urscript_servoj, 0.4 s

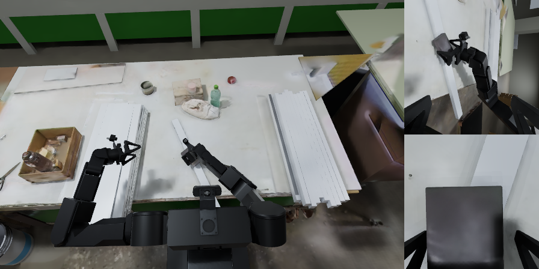R joints -37 -2 48 -66 -25 -4 69, 504 74 30, 33 27 -90, 65 -76 0, 97. L joints 11 -68 0 105 133 24 -62, 391 331 312, 38 -81 -45, 4 -47 88, 89. Camera -156 16 1273, 55 -1 -84, -4 -100 -2
servoj([-0.6424, -0.0305, 0.8344, -1.1606, -0.4367, -0.0655, 1.1987]) # right
rq_move(7) # right
servoj([0.1954, -1.1874, -0.0047, 1.8372, 2.3148, 0.4148, -1.0801]) # left
rq_move(27) # left

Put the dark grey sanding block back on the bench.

servoj([-0.6565, -0.0100, 0.8227, -1.2833, -0.4433, -0.0943, 1.3134]) # right
rq_move(4) # right
rq_move(26) # left
